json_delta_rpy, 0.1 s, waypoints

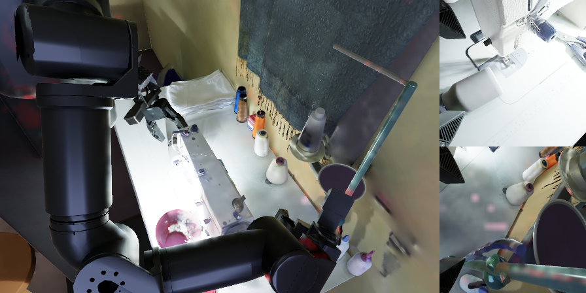R 368 -391 194, 42 53 -74, 60 -77 -21, 95. L 183 101 103, 27 -34 -90, -71 56 -43, 94. Camera 25 -638 910, 27 60 -75, 91 -41 0

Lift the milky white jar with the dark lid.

{"right": {"position": {"x": -0.1, "y": 0.6, "z": -1.0}, "rotation": {"roll": -0.3, "pitch": 0.1, "yaw": 0.1}, "grip": 0.91}, "left": {"position": {"x": -3.0, "y": 7.9, "z": -10.0}, "rotation": {"roll": -4.7, "pitch": 9.0, "yaw": 12.5}}}
